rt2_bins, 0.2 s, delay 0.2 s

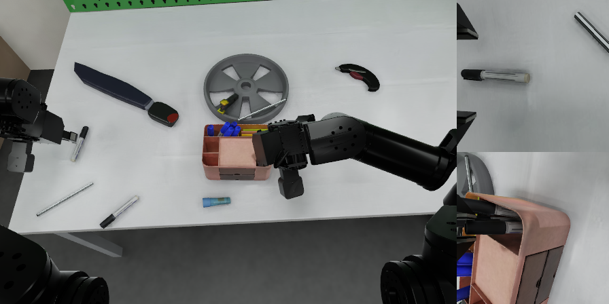R 396 -74 134, 53 23 -82, -29 95 8, 18. L 461 507 90, 26 -3 -96, 14 99 0, 74. Camera -1 -1 857, 46 2 -89, -3 -100 -4

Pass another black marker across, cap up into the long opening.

0 128 128 128 128 128 128 255 128 128 128 128 128 128 79
